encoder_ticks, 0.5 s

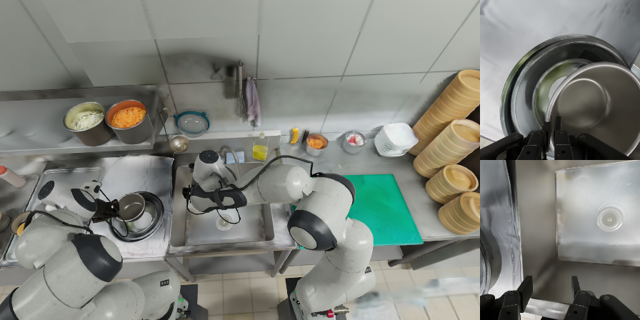R joints 15 16 33 -121 5 144 42, 400 171 483, -1 25 -97, 0 -97 -25, 49. L joints 16 -13 23 -150 -14 134 16, 352 524 481, 13 -24 -96, 52 -81 27, 7. Camera -100 -7 1540, 56 -3 -83, -6 -100 -1
2221,2229,2422,669,2104,3692,2531,49,2226,1900,2308,343,1885,3571,2225,7

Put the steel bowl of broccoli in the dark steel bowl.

2101,1923,2376,419,2349,3615,2208,77,2222,1879,2303,324,1909,3584,2227,0
